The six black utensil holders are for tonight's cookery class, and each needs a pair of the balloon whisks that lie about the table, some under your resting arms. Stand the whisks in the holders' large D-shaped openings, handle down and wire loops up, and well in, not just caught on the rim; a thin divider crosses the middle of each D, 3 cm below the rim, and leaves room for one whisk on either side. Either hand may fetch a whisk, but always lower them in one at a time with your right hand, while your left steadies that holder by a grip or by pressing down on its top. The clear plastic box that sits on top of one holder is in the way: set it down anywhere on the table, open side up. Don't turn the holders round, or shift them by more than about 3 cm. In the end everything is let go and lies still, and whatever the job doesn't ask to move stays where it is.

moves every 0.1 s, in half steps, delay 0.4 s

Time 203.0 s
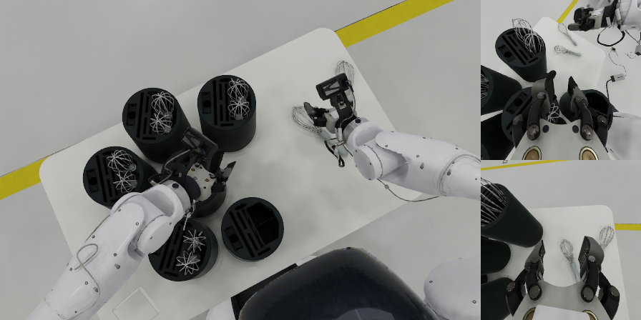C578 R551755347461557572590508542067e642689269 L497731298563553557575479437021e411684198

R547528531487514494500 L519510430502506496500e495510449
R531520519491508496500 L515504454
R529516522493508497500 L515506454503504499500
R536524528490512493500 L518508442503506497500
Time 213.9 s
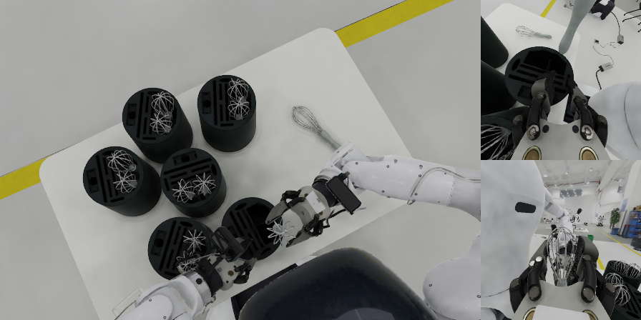C578 R519700256430456444439496579051e633702272 L511747253574545550563478426021e409688172

L493510501
L493510501
L493510501
L493510501
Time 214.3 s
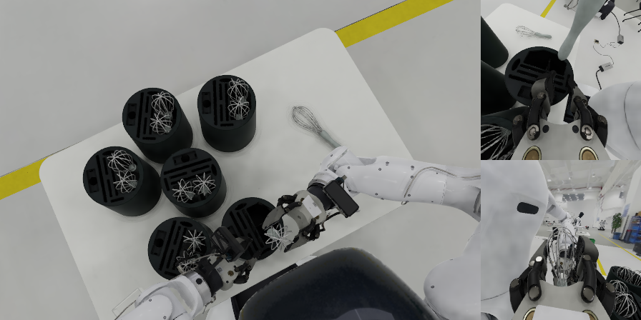C578 R518700254433454442437494578051e630703273 L511747253574545550563478426021e409688172

L493510501
L493510501
L493510501
R500514500499500502490 L493510501
R501530503498500504490 L493510501
R498550504 L493510501
R497560505 L493510501
R497568505503500495490e480508510 L493510501
R497574507507500490490e483502514 L493510501
R497546505506500492490 L493510501
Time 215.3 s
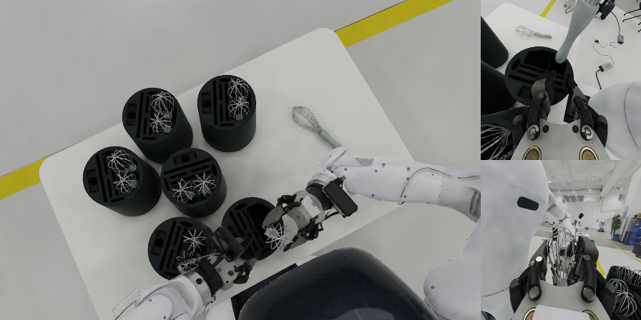C578 R518705255434453442438493578051e629705273 L511747253574545550563478426021e409688172

R496538505510502487490 L493510501
R496546505518500480490 L493510501
R498554508520500476490 L493510501
R498554508520500476490 L493510501
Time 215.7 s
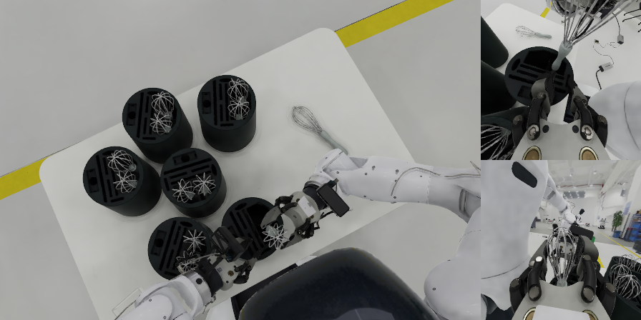C578 R517717256432457441437493578051e626707275 L511747253574545550563478426021e409688172

R499554506521500474490e505472518 L493510501
R500552509521500474490e504470520 L493510501
R503532508514500484490 L493510501
R501526507510500487490 L493510501
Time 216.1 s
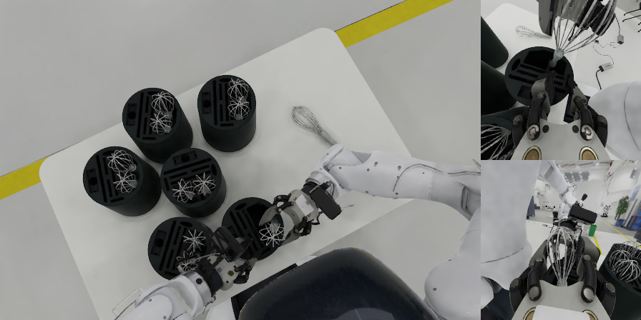C578 R516727256427476436436493577051e626705276 L511747253574545550563478426021e409688172

R500532504511500485490 L493510501
R502528505510500489490 L493510501
R502522505507500490490e499482513 L493510501
R502522505507502490490e498480514 L493510501
